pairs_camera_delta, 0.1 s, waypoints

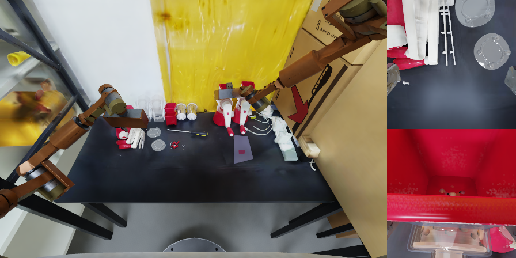R 171 -180 882, -8 -15 98, 99 -10 7, 63. L -276 6 796, 2 46 89, 100 4 -4, 84. Base. Head 0 50. Camera 746, -1 -65 -76

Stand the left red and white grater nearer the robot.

R: position x=-3 y=-5 z=-13 rotation rx=+0.6 ry=-0.1 rz=+0.0 grip=-12 | L: position x=+0 y=-1 z=+0 rotation rx=-0.1 ry=+0.0 rz=-0.3 | base forward=+0 left=+0 turn_left=-0.1 | head pan=+0.0 tilt=-0.8
